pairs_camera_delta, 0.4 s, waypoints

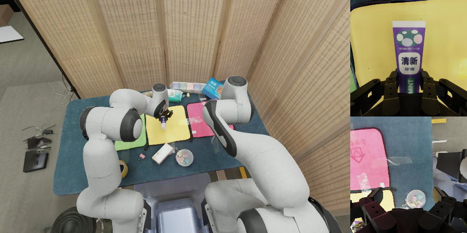R 230 49 971, 1 55 84, 6 83 -55, 85. L -79 16 1295, 1 52 85, 100 -8 3, 32. Camera 1153, -2 -54 -84

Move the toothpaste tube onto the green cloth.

L: position x=+0 y=+3 z=-16 rotation rx=-1.4 ry=+0.7 rz=+0.8 grip=-32
